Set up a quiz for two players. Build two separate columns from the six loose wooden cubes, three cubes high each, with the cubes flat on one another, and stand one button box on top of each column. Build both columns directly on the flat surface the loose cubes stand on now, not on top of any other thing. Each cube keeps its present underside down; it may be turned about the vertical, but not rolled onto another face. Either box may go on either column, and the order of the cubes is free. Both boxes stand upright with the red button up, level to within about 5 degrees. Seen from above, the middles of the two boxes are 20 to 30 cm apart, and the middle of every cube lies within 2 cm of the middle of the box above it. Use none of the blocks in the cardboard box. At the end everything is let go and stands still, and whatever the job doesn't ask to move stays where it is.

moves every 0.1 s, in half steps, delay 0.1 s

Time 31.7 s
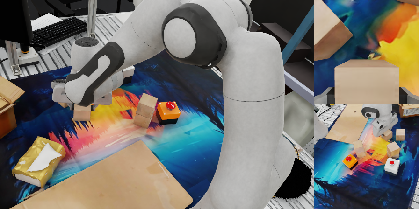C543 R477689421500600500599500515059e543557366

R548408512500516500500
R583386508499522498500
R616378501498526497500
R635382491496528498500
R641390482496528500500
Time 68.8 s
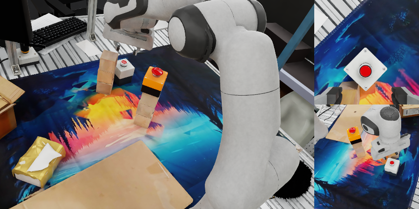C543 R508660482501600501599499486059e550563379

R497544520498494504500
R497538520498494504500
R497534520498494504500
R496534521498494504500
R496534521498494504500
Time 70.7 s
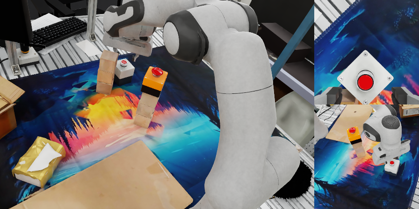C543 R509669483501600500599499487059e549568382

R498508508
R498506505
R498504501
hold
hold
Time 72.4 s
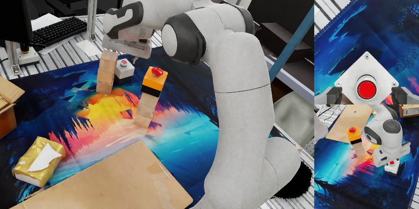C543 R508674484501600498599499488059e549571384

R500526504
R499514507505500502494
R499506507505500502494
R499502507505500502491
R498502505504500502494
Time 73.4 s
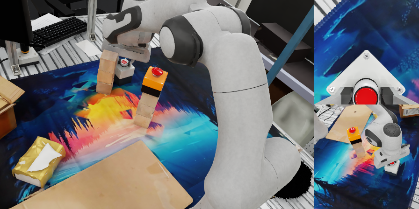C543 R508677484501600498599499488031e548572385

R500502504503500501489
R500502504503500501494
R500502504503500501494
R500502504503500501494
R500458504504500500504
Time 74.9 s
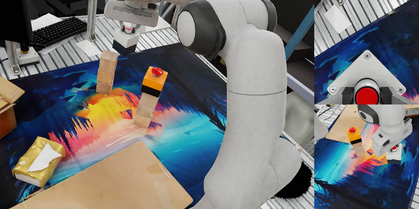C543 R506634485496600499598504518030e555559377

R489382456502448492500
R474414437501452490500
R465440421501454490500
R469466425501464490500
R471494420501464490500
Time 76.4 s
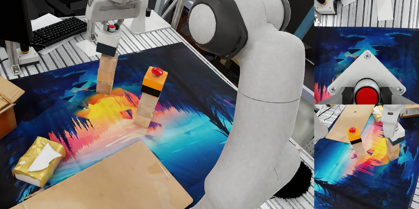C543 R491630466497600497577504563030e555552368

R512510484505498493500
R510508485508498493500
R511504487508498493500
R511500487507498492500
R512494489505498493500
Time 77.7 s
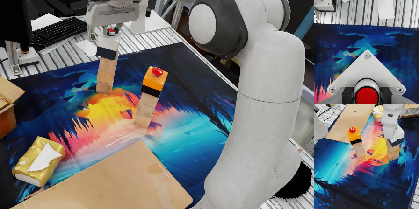C543 R492632465499600498576502565030e555551368

R506492490
R506494494
R505496497
R504498500
R504500500
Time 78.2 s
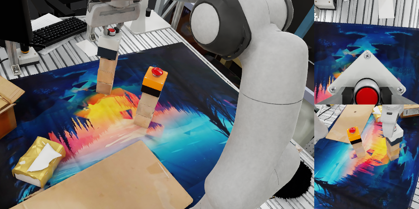C543 R492631464500600499575501566030e556550367

R504500500
R503498498
R503498498
R503498498
R504498500
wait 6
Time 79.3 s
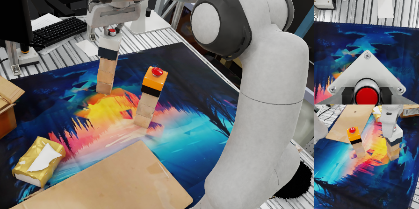C543 R493631464500600499576500566030e556550367

hold
hold
hold
hold
hold
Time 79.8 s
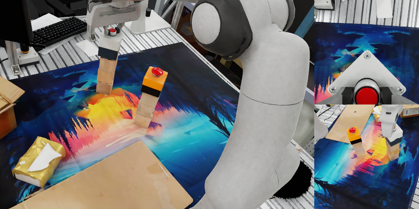C543 R493631464500600500576500565030e556550366

R498512501
R498526501
R498524501
R498518501
R498506504500502500540
R497500502500502500540
R497454502500502500540
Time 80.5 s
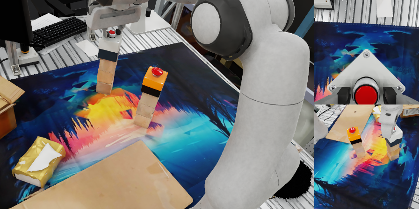C543 R493633464500600500577500564050e556550366

R497410502499500498518
R510400485
R522408467
R532430452
R538450442
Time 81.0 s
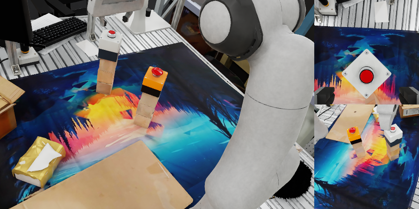C543 R494619462499600502577499564077e559547362

R530474451
R520492466
R512504480
R505510488
R502510495
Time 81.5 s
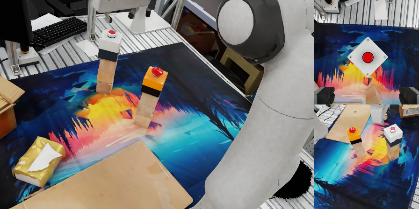C543 R498613456499600502577499564077e563542356

R500508496
R501506497
R501506497
R501506497
R501506497
R500506496
R498504497
R499504498
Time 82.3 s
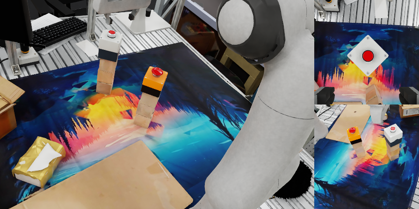C543 R498614456500600501577499564077e563542356

hold
hold
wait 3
R498502504
R498502504
R496502505
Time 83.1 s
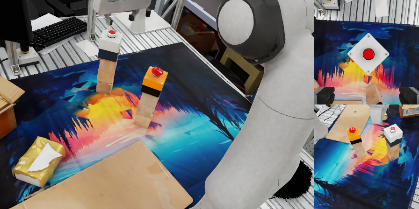C543 R498614455501600500577500564077e563542356

R496502505
R496502505
R496502505
R496502505
R496500505
R496500505
R496498505
R498498504
R498498504
R498498504
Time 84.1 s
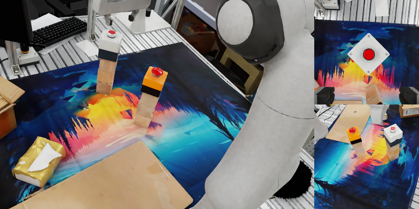C543 R498614455501600500577500564077e563542356

R498498504
R498500504
hold
hold
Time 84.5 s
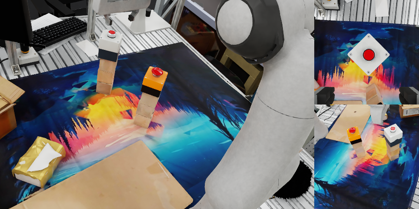C543 R498614455501600500577500564077e563542356

done
